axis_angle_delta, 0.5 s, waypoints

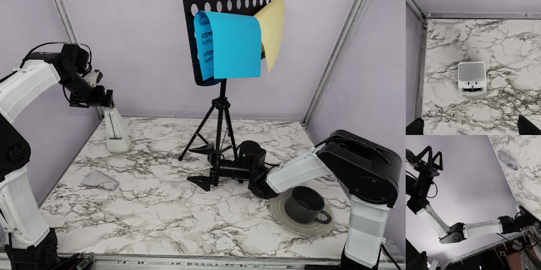R 254 31 169, 12 99 -2, -46 4 -88, 93. L 467 390 249, 55 1 -83, 1 -100 0, 93. Camera -161 -4 633, 77 0 -64, 2 -100 2

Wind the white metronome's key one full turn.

right gripper: 9.4
left position: -0.1 0.0 0.5; rotation: 0.70 -0.71 -0.04 0.5; gripper: 9.3
